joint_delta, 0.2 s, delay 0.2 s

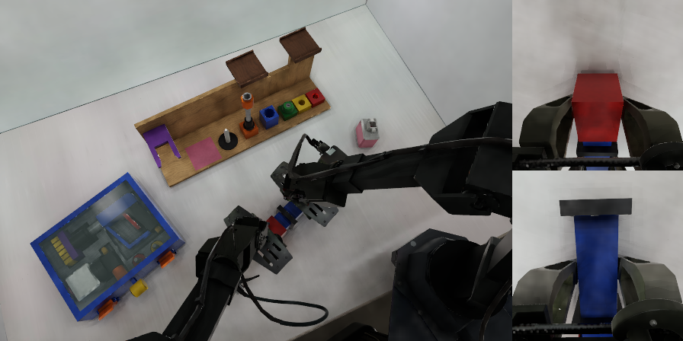R joints 28 20 40 -18 33 121, 275 -176 29, 4 -17 -98, -98 -21 0, 37. L joints -52 29 24 -15 25 -143, 246 -56 28, 5 -23 -97, 97 24 -1, 46. Camera 153 15 763, 31 -17 -94, -51 -86 -1

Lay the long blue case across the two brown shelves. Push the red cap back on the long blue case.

R504500500501499500463 L492511477506509487454
